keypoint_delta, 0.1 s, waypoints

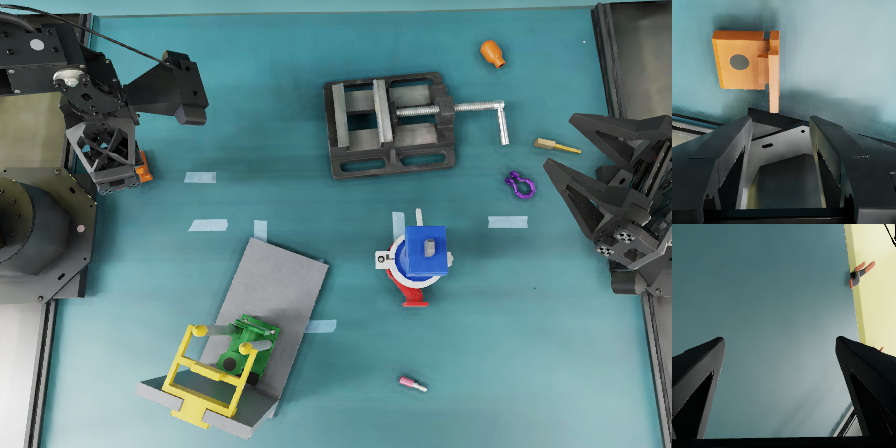R 218 416 174, -81 9 57, -58 -22 -79, 61. L -298 561 223, -22 97 -7, 33 1 -94, 32. Camera 673, -2 97 23, 100 2 0

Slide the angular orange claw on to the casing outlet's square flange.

R500500499503501504497500498 L489517502498498493495499502
